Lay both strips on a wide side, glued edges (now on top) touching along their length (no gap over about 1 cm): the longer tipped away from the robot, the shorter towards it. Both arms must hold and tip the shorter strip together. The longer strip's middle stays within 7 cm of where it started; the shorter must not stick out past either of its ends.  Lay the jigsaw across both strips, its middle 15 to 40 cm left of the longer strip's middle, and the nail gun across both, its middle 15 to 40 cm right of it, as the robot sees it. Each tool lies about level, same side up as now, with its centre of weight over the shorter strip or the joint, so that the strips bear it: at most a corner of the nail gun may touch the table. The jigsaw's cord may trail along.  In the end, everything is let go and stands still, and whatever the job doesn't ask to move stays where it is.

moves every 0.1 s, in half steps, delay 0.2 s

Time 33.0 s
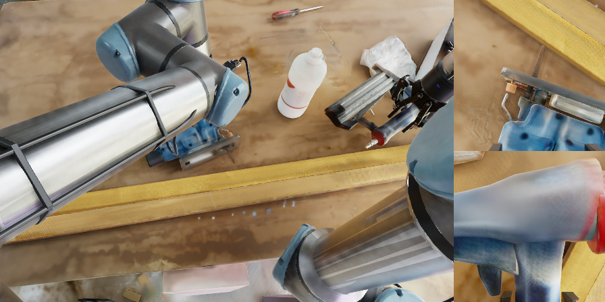C566 R611662341486599490561500420043 L493659345512598483427497431068

R474570396500444500490 L480506568497532492500
R478566427500460500490 L488504541498520495500
R487554455500476500490 L493502521499510497500
R492544474500486500490 L498502510
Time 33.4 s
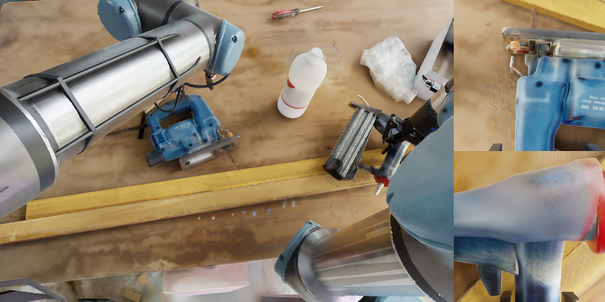C566 R608670323490598486583500444043 L489660359513597478414500450068

R496532485500494500490
R497524492
R498516495
R499510497
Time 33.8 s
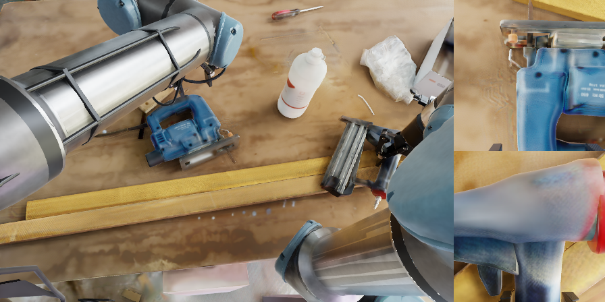C566 R607676319492599485587500450043 L488660361513597477412500452068

R499508497
R499506497
R499506497
R500500500
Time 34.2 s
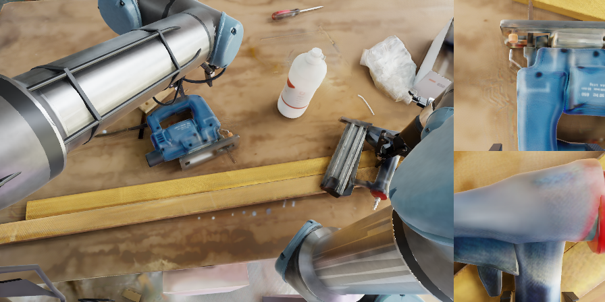C566 R607677319492599485587500451043 L488660361513597477412500452068

hold
R500498500
R498496499
hold
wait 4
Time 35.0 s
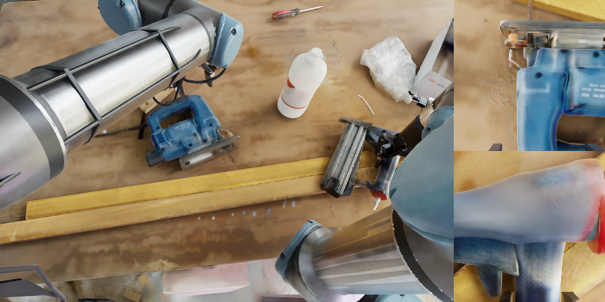C566 R607676319491598485587500451043 L488660361513597477412500452068

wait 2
R500500500501500498514 L501500498
L503502497500498500500
R502496501501500498515 L504502495
R500492500500500500515 L505504494
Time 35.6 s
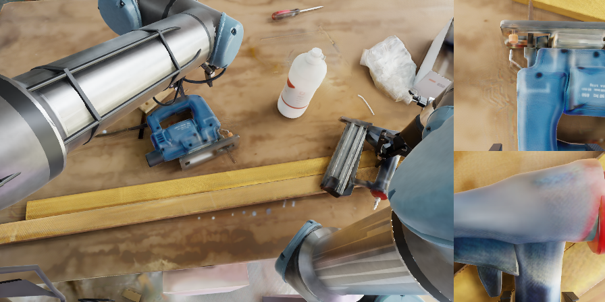C566 R607676319492599485587500451043 L488660361513597477412500452068

R502474501500500500516 L502502495
R503456503 L502502496
R507424510
R509398515
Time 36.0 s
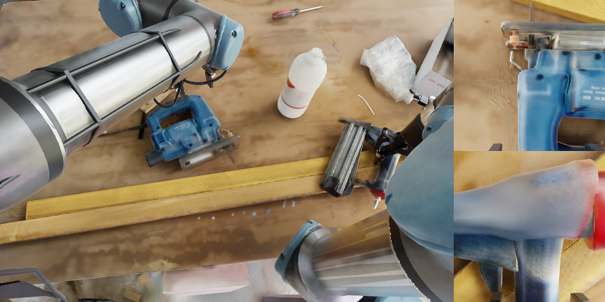C566 R607675320492599486587500451057 L489660360513597477412500452068

R510364517
R512340523
R511348520
R508366517
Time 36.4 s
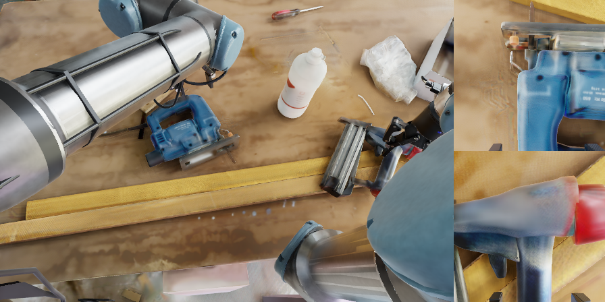C566 R608663321492599486587499451058 L489661360513597477412500452068

R506406511
R501442507
R501468503
R499486502
